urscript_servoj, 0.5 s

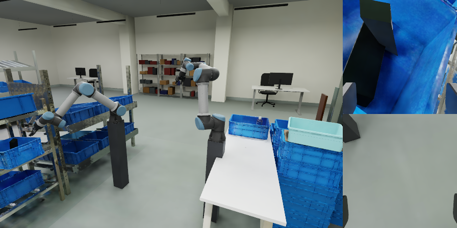R joints -142 -77 69 -95 -73 -34, 378 -48 582, 1 37 -93, 96 -26 -10, 85. L joints -25 -40 86 -174 -129 6, -712 953 214, -17 77 -61, 75 50 43, 72. Camera -1595 -878 863, 87 41 -29, 42 -91 0
servoj([-2.4791, -1.3448, 1.1972, -1.6660, -1.2794, -0.5925]) # right
rq_move(1) # right
servoj([-0.4294, -0.6965, 1.4980, -3.0357, -2.2558, 0.1115]) # left
rq_move(39) # left

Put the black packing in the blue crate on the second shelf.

halt
